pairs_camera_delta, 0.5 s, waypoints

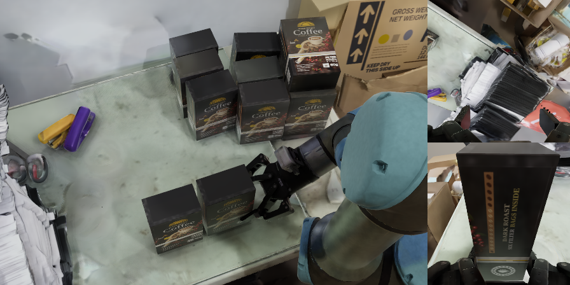R 58 131 1048, -78 54 31, -35 -80 49, 60. L -236 229 538, -41 18 89, -58 70 -41, 88. Camera 1007, 0 -51 -86

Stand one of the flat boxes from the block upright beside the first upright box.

R: position x=+0 y=+2 z=+4 rotation rx=+0.1 ry=-0.1 rz=+0.1 grip=+27
